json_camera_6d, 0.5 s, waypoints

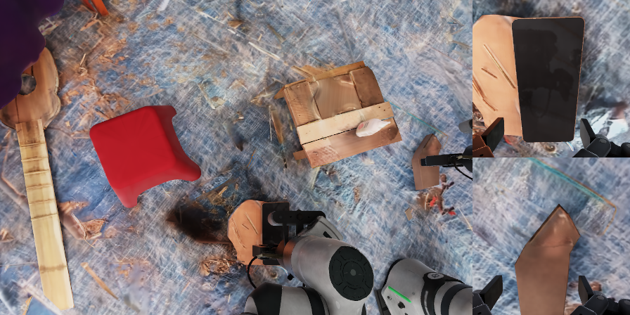R 583 14 803, -14 9 99, 99 0 14, 89. L 107 240 725, -16 21 96, 99 4 15, 89. Camera 772, 14 -8 -99
{"right": {"position": [0.583, 0.014, 0.803], "rotation": [-0.011, -0.996, 0.086, 0.990, 0.002, 0.143], "gripper": 0.089}, "left": {"position": [0.107, 0.240, 0.725], "rotation": [0.003, -0.976, 0.216, 0.987, 0.038, 0.155], "gripper": 0.089}}

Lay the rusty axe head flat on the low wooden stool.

{"right": {"position": [0.582, 0.014, 0.803], "rotation": [-0.010, -0.996, 0.086, 0.990, 0.003, 0.144], "gripper": 0.089}, "left": {"position": [0.110, 0.235, 0.741], "rotation": [-0.004, -0.977, 0.213, 0.988, 0.029, 0.154], "gripper": 0.089}}
